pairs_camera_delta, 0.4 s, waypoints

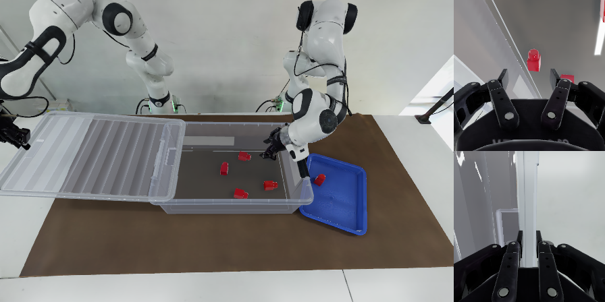R -752 -19 794, -6 61 79, -100 -4 -5, 21. L 160 -9 927, -39 23 89, -32 87 -37, 64. Camera 864, 3 -60 -80

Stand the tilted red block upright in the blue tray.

R: rotation rx=+0.1 ry=+0.0 rz=+0.0 grip=-21 | L: position x=-45 y=+16 z=+46 rotation rx=+1.4 ry=-1.0 rz=-4.4 grip=-1
